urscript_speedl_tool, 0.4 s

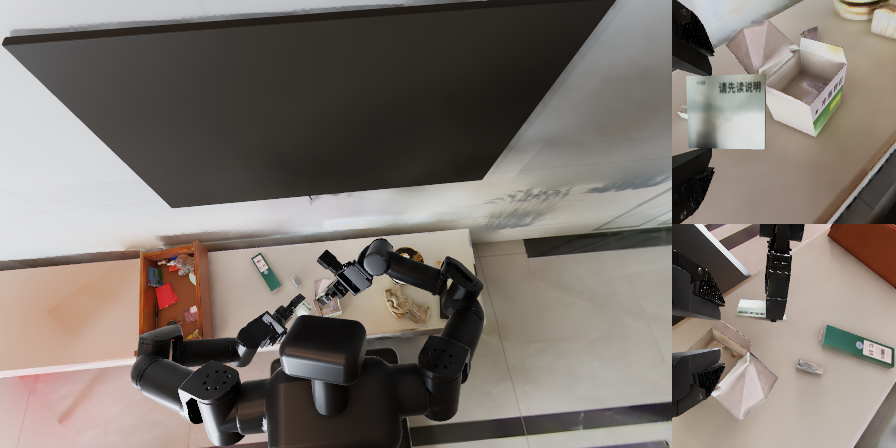R -56 1253 257, -46 88 -7, 54 34 77, 30. L -168 1351 238, 36 79 50, -54 61 -58, 69. Camera 1456, -1 92 40, 100 1 0

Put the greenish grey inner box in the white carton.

speedl(in_tool([0.051, -0.044, 0.031, 0.00, 0.00, 0.00]), a=5) # right
rq_move(168) # right
speedl(in_tool([-0.036, -0.042, -0.010, 0.66, -0.08, 0.14]), a=5) # left
rq_move(72) # left
